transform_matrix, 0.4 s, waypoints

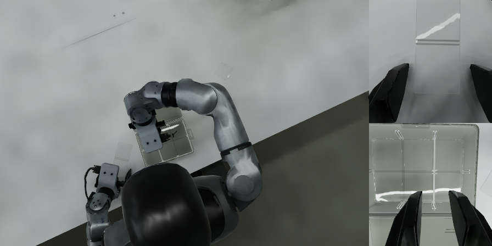R 196 19 87, -40 4 -91, 8 100 0, 26. L 145 166 12, 48 -37 -79, -59 -81 1, 64. Camera 117 -45 864, 10 -5 -99, -39 -92 1
right matrix: -0.911 0.082 -0.405 0.196 0.073 0.997 0.037 0.019 0.406 0.004 -0.914 0.087; gripper: 0.026
left matrix: 0.643 -0.593 0.485 0.145 -0.462 -0.805 -0.371 0.166 0.610 0.014 -0.792 0.012; gripper: 0.064

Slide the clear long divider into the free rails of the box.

right matrix: -0.911 0.082 -0.405 0.196 0.073 0.997 0.037 0.020 0.406 0.004 -0.914 0.087
left matrix: 0.635 -0.597 0.491 0.146 -0.466 -0.803 -0.372 0.167 0.616 0.007 -0.788 0.007; gripper: 0.035
